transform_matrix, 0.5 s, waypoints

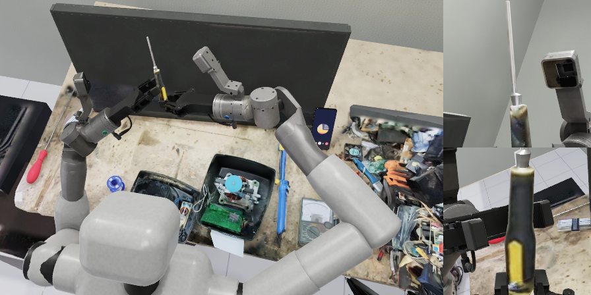R 414 62 447, 9 96 -28, 95 -17 -28, 19. L 424 86 486, 45 -74 51, -88 -28 37, 40. Camera -110 -185 1237, 47 10 -88, 20 -98 0
right matrix: 0.313 0.945 0.093 0.414 0.238 -0.173 0.956 0.062 0.919 -0.277 -0.280 0.447; gripper: 0.019
left matrix: 0.135 -0.884 0.448 0.424 0.615 -0.280 -0.738 0.086 0.777 0.375 0.505 0.486; gripper: 0.040

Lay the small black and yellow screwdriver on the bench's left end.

right matrix: 0.311 0.946 0.091 0.413 0.238 -0.170 0.956 0.063 0.920 -0.276 -0.278 0.449; gripper: 0.000
left matrix: 0.150 -0.876 0.457 0.432 0.616 -0.279 -0.737 0.074 0.773 0.393 0.498 0.494; gripper: 0.039
